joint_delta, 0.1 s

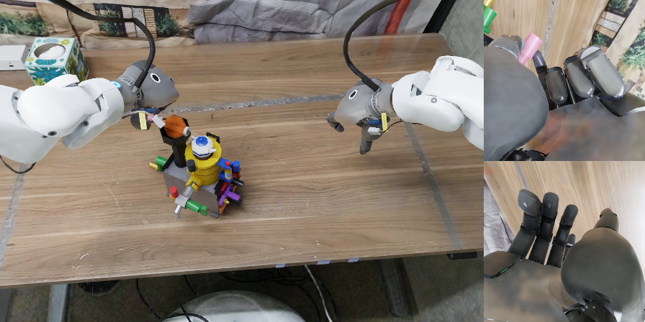R joints -34 -77 -21 -122 -31 18 55, 504 -275 208, -13 5 -99, 90 43 -10, 58, tips -67 129 239, -68 201 238, -92 134 186, -105 129 163, -107 127 139. L joints -77 38 155 -130 -1 36 5, 554 140 237, 32 43 -84, 88 -46 10, 14, tips -68 148 217, -67 175 218, -36 153 135, -15 153 131, 1 157 123. Camera 23 -17 876, 55 -3 -84, -5 -100 0

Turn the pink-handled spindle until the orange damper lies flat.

R500500500500500500500502t500500500i500499500r500500500 L488462466584455369408486t500500500m500500500l500500500
